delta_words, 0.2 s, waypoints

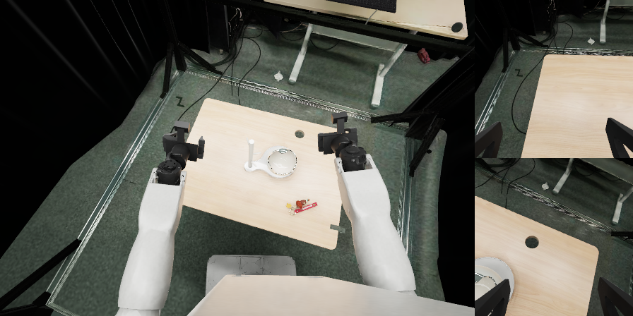R 332 744 416, 7 62 78, 98 -19 6, 77. L -182 731 397, 8 52 85, 98 10 -15, 89. Base. Camera 1064, -1 92 40, 100 1 0

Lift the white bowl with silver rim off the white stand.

R left 19 down 39 near 15 tipnear 2 ccw 3 tipright 2 close 14 L right 29 down 21 near 34 tipaway 4 cw 4 tipright 2 B500500500
